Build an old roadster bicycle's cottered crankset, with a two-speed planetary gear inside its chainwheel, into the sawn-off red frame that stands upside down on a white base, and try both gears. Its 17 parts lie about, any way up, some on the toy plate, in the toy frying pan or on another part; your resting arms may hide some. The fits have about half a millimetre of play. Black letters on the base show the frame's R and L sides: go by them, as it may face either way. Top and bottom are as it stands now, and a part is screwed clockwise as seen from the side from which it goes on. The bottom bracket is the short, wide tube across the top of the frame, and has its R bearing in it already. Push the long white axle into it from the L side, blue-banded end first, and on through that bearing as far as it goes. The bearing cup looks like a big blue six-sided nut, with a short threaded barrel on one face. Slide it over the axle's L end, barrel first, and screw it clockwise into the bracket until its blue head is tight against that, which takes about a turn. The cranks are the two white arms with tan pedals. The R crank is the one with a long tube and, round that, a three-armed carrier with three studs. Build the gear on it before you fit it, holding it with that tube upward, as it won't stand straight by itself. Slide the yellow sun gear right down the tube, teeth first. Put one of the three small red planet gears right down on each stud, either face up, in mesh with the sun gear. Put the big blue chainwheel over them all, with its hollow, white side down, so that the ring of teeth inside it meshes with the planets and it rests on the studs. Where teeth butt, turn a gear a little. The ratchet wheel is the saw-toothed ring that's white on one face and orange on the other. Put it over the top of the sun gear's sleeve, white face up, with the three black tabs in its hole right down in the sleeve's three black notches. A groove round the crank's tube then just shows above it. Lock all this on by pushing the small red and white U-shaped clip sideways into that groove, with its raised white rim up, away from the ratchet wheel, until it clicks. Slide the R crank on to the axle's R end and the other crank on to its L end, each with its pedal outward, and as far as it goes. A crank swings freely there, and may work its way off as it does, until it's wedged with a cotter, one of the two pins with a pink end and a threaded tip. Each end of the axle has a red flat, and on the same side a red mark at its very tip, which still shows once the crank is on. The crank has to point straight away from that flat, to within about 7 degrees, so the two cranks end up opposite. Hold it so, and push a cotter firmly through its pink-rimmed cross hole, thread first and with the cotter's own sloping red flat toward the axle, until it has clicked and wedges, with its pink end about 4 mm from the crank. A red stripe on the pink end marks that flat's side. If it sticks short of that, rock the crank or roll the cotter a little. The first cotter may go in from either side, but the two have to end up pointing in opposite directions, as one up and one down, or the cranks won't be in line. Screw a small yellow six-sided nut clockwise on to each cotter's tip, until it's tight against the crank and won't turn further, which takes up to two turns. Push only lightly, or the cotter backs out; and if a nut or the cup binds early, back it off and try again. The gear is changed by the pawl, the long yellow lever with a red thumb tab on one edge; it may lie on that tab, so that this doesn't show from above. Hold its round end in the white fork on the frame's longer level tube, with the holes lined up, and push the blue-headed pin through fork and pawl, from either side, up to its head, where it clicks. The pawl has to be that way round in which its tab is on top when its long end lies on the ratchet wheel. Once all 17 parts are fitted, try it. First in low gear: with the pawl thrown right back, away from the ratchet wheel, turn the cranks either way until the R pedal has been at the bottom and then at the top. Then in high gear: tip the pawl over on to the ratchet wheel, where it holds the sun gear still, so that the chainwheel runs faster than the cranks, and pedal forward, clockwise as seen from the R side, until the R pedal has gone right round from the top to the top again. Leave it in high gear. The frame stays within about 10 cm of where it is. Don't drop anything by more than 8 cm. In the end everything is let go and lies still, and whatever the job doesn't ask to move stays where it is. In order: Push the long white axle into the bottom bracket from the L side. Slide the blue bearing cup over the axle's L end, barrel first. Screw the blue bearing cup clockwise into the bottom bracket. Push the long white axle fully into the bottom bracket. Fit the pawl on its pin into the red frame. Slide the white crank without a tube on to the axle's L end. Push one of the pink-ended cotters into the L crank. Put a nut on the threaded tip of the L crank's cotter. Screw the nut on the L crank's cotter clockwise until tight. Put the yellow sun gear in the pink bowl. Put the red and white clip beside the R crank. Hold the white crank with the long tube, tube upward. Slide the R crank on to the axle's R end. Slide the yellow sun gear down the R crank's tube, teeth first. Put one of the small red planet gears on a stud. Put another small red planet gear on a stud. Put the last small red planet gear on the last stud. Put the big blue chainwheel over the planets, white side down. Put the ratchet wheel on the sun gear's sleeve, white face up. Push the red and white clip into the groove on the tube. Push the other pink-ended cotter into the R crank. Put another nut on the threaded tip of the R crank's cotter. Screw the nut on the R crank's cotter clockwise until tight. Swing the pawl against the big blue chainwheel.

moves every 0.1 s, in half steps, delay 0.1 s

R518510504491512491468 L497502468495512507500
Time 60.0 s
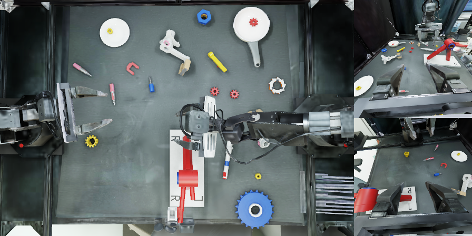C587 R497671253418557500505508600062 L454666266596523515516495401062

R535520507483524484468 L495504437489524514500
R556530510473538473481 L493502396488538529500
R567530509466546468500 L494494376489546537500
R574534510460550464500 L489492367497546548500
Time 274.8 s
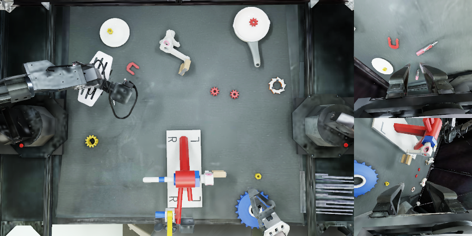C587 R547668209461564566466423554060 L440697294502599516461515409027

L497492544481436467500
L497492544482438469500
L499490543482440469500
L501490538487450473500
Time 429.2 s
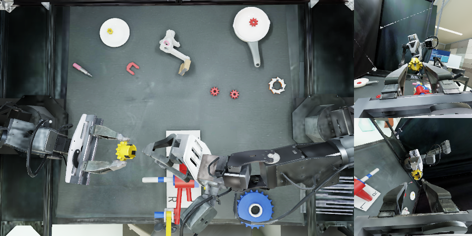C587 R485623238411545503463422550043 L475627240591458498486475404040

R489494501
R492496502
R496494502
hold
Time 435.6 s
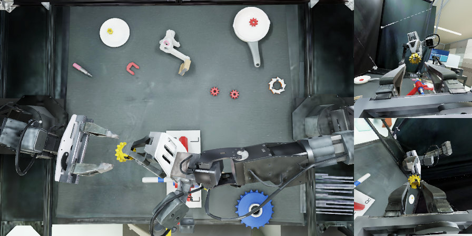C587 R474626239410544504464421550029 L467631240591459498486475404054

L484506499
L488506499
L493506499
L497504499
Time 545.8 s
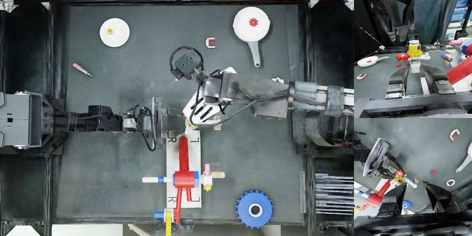C587 R520667269491600501571506570045 L511682256600500500500499400028

R596584544504458496500
R591592539503462492500
R585596536501464488500
R581598531500468487500
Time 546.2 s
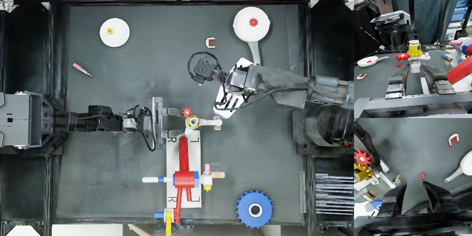C587 R536680276493600501548502588045 L511682256600500500500499400028

R566586525498476487500
R555576520496484487500
R537550511496492488500
R522530504496498493500
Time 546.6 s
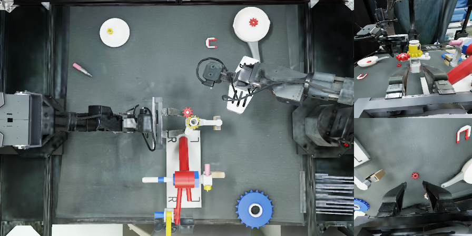C587 R545692281498600500534500594045 L511682256600500500500499400028

R516516501
R514514502
R514512502
R513514500
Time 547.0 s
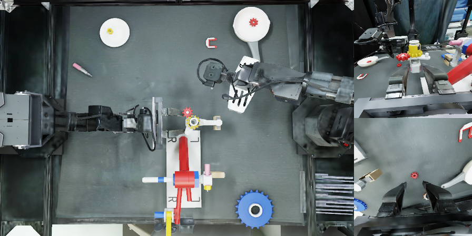C587 R546694281499600500533500594045 L511682256600500500500499400028

R509510500
R504504500
R504502500
hold
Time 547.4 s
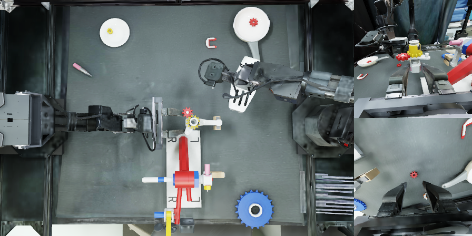C587 R547695281501600499534501594045 L511682256600500500500499400028

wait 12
R498520501
R498538501501502502500
R497540504
R498536501
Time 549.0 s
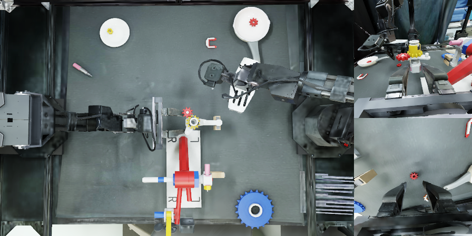C587 R547699281501600499534501594045 L511682256600500500500499400028

R498530501
R500526500
R498518501
R498516501
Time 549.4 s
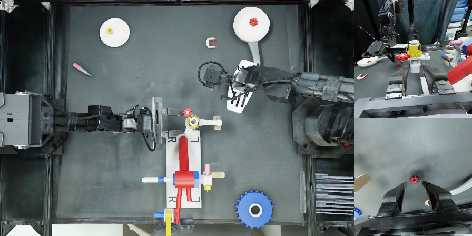C587 R547704281500600499534501594045 L511682256600500500500499400028

R498516501
R500518500
R499518498
R502514499
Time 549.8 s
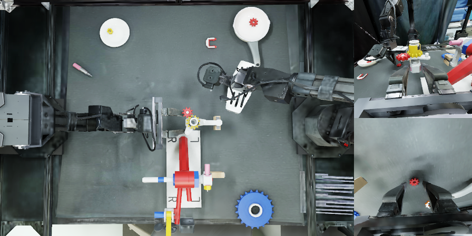C587 R547706281500600499534501594045 L511682256600500500500499400028

R499506498
hold
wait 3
R499500498500502500495
R500502500500502500495
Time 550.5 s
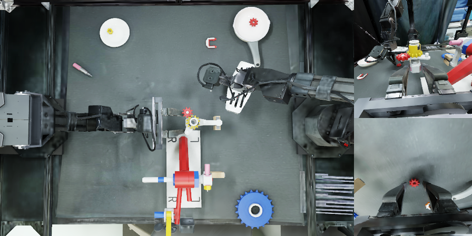C587 R547707281500600499534501594045 L511682256600500500500499400028

R499502498500500500492
R499502498500500500492
R499500498500500500492
R501500497499500498492
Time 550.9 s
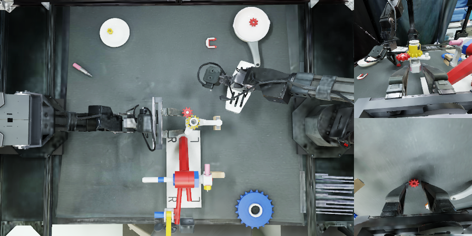C587 R547707282500600500534500594035 L511682256600500500500499400028

R501500497499500498492
R501502497499500498492
R499502498500500500492
R499500498500500500492
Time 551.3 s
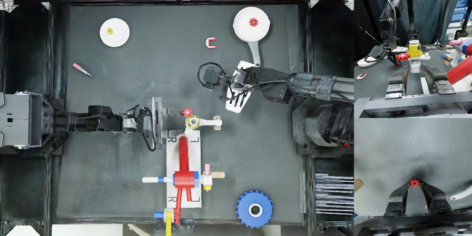C587 R547707282500600500534500594027 L511682256600500500500499400028

R499500498500500500495
R498500496500500500495
R499502498500500500506
hold
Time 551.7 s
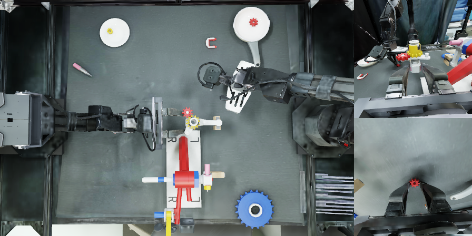C587 R547707282500600500534500594027 L511682256600500500500499400028

hold
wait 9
R498476496
R501452497
R496434497
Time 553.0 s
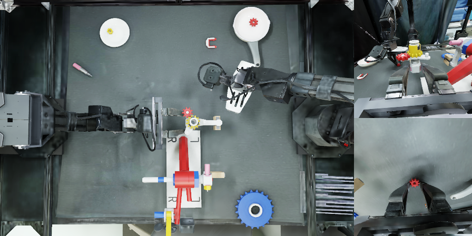C587 R548706281501600499535501594027 L511682256600500500500499400028

R487428502
R487448502
R488470504
R487482504
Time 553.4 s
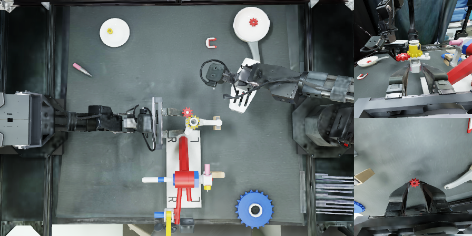C587 R548699281502600499535501594027 L511682256600500500500499400028

R487484504
R487484504
R488488504
R492490502
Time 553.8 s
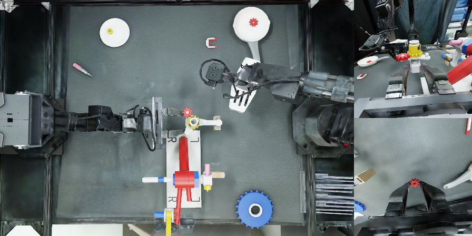C587 R548698281502600499535501594027 L511682256600500500500499400028

R494492501
R497496499
hold
hold
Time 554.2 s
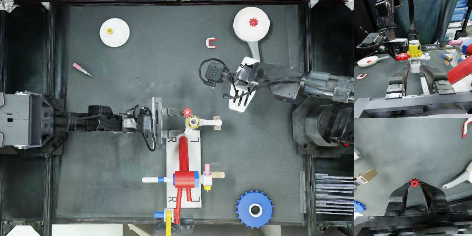C587 R547697281500600499534500594027 L511682256600500500500499400028

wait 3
R484478486500490500500
R468456471500480500500
R447430453498468501500
R438414444498460501500
R434406439498458501500
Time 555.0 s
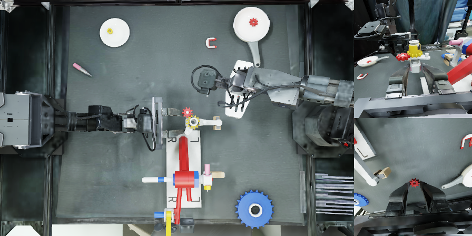C587 R541688276501600499522501597027 L511682256600500500500499400028

R432404436498456501500
R432406436497458499500
R434410435499458498500
R441436445499464498500
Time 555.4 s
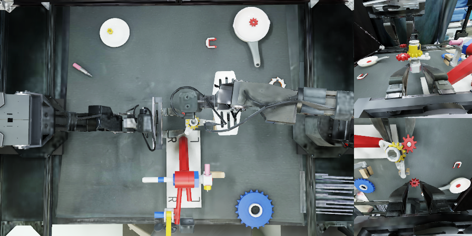C587 R528671265500600499496501600027 L511682256600500500500499400028

R451464455499468498500
R461482468499476498500
R470488477500484500500
R485506488500492500500
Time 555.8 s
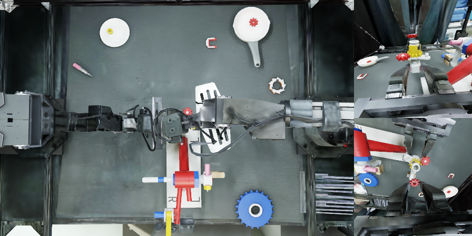C587 R520663257501600499479502598027 L511682256600500500500499400028

R493520495
R497526499
R503528501
R504528503
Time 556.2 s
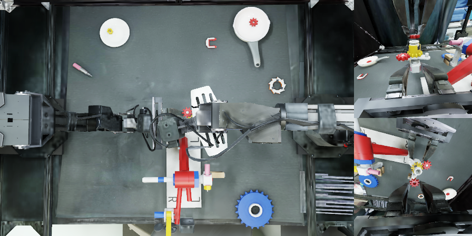C587 R518664256499600499477501597027 L511682256600500500500499400028

R504530500
R504528500
R504526500
R504518500
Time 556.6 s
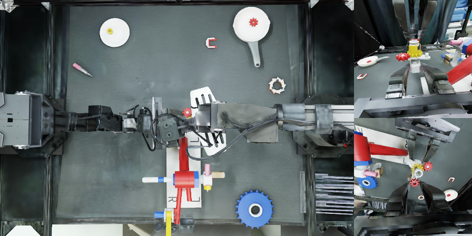C587 R518667256499600499477501597027 L511682256600500500500499400028

R504514500
R505512502
R507512501
R505512502
R503510501
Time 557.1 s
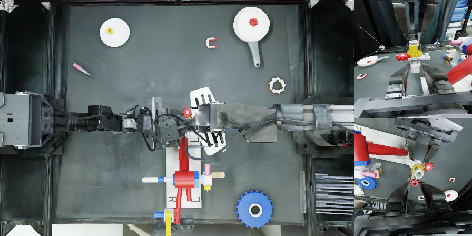C587 R518668256500600499476501597027 L511682256600500500500499400028

R503508501
hold
hold
hold
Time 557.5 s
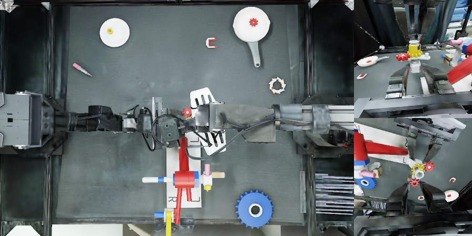C587 R519669256501600499476502597027 L511682256600500500500499400028

hold
R496502502501496502500
R490504503500494504500
R492504502502496504500
R496504502
hold
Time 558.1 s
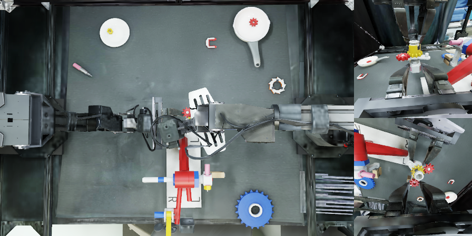C587 R518670256499600499473501596027 L511682256600500500500499400028

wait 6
R500500500
R500504500
R500506500
R500508500
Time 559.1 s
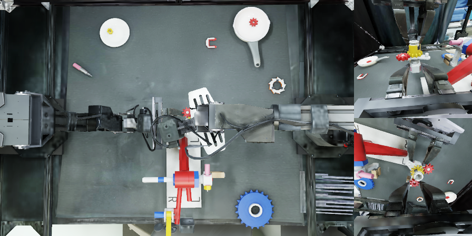C587 R517670257499600499473500596027 L511682256600500500500499400028

R502508499
R502508499
R500506500
R500506500
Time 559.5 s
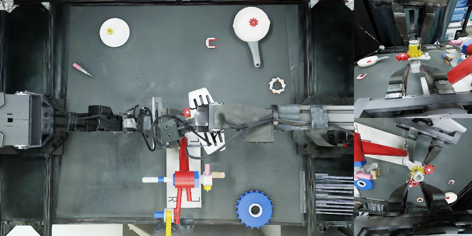C587 R518671257499600499473500596027 L511682256600500500500499400028

R501502502
hold
hold
hold
hold
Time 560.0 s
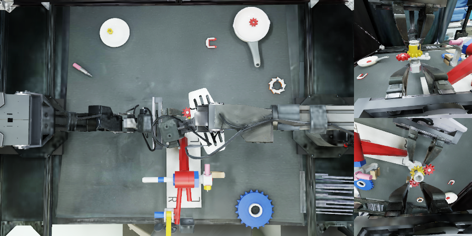C587 R518672257499600499473500596027 L511682256600500500500499400028

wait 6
R500502500
R501504497
R498508496
R499510498
R499508498
R499504498
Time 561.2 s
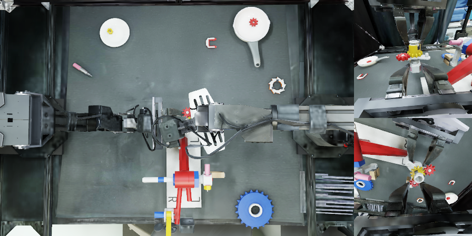C587 R518673257499600499473500596027 L511682256600500500500499400028

hold
R499502498
hold
hold
hold
hold
R501504497
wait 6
R498500501500500500514
R500502500500500500514
R501500502500500500509
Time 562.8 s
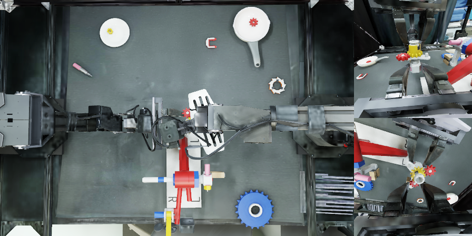C587 R518674256499600499473500596035 L511682256600500500500499400028

hold
R501496502
R498496501
R501496502
hold
R498496501
hold
R500496500
R498496501
R498496501
R498496501
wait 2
R499470503
R500442504
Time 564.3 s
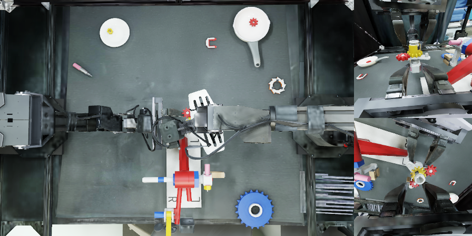C587 R518673256500600499473501596040 L511682256600500500500499400028

R513450529501492502500
R525470555500486500500
R530490563500488500500
R537510569501490497506
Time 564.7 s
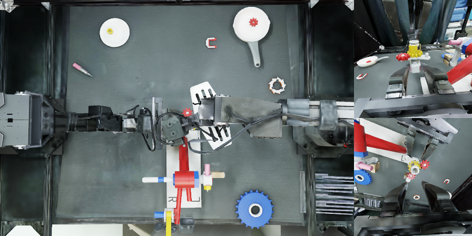C587 R520666261498600499467500594040 L511682256600500500500499400028

R539524570501488497506
R539530570501486497500
R540532571499486498500
R541532573499486498500
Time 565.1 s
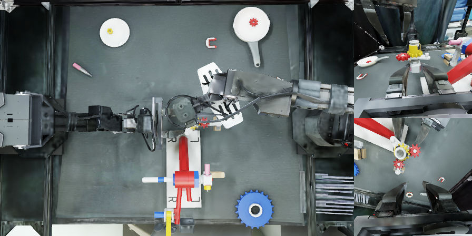C587 R526668273499600500457500590045 L511682256600500500500499400028

R543534572500486496500
R543534572500486496500
R542534571500486496500
R542532571501486497500
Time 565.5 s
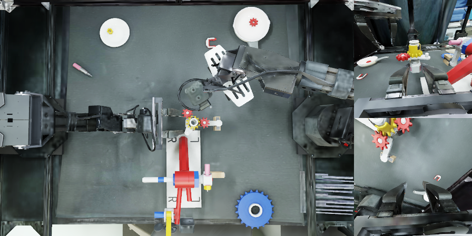C587 R532673285500600499448501585045 L511682256600500500500499400028

R544534570501486497500
R545534571501486497500
R544534570500486496500
R545536571499486494500
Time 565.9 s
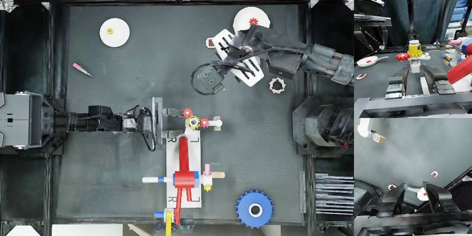C587 R538677297500600500439500579045 L511682256600500500500499400028

R547540571499486494500
R548544568499488494500
R548542568497486495500
R548542568497486495500
